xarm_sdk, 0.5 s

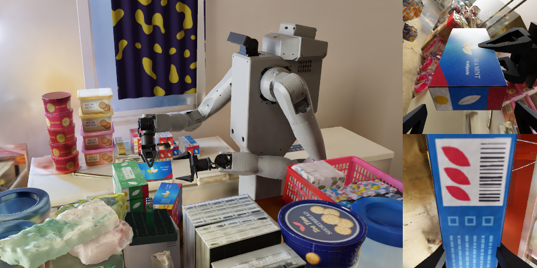R 580 11 61, 9 63 -77, 11 77 63, 38. L 464 48 48, 95 -29 -13, -9 -64 76, 89. Camera 926 1636 820, -32 -88 -34, -94 34 0
right.set_servo_cartesian([580.3, 11.4, 61.2, 140.7, -0.2, 172.1])
right.set_gripper_position(360)
left.set_servo_cartesian([464.4, 48.0, 48.2, 99.7, -39.3, 67.0])
left.set_gripper_position(840)

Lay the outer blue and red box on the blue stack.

right.set_servo_cartesian([582.0, 11.3, 65.9, 140.2, 0.0, 171.9])
right.set_gripper_position(0)
left.set_servo_cartesian([464.7, 45.1, 48.4, 99.9, -39.2, 66.6])
